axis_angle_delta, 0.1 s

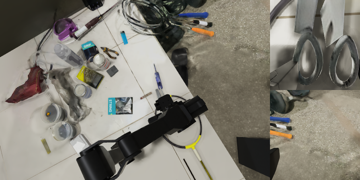R 345 -315 297, 77 -1 -64, -1 -100 1, 86. L 157 128 14, 18 6 -98, 44 -90 2, 50. Camera 91 144 764, 22 18 -96, 4 -98 -18

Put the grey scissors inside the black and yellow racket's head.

right rotation: 0.24 -0.86 -0.45 0.1
left position: -0.1 0.0 0.1; rotation: 0.35 0.92 -0.15 0.1; gripper: 3.7
